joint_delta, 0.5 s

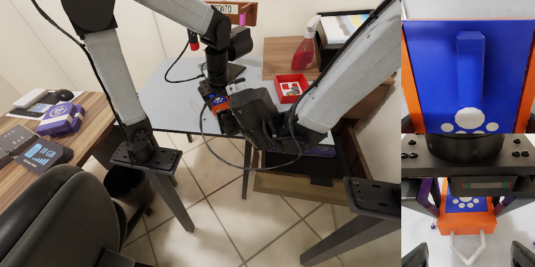R joints 84 109 37 45 45 17, 166 85 84, 78 54 -31, 58 -81 5, 68. L joints -42 95 58 -50 -6 -78, 228 130 55, 11 4 -99, 59 -80 4, 70. Camera -241 4 438, 62 29 -73, 28 -95 -14

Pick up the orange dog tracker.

R476563508585468468501 L500500501500500500489
